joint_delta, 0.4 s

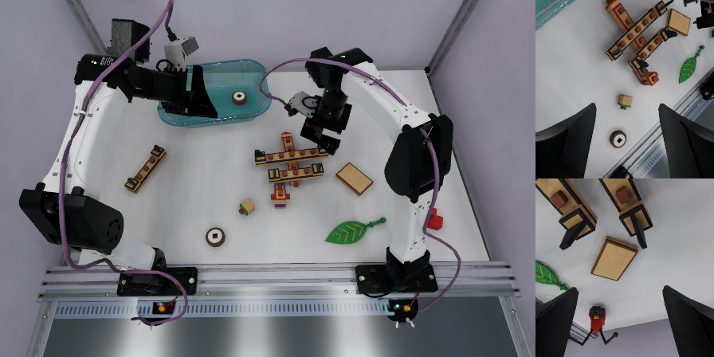R joints 25 116 110 -81 -2 -44, 344 -162 151, 3 7 -100, 93 -36 0, 83. L joints -8 88 98 -64 37 4, 325 162 296, 38 -66 -65, -51 -74 45, 63. Camera -165 17 872, 48 0 -88, -1 -100 -1

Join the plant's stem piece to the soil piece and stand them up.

R441371320625471570501 L500500500500500500499
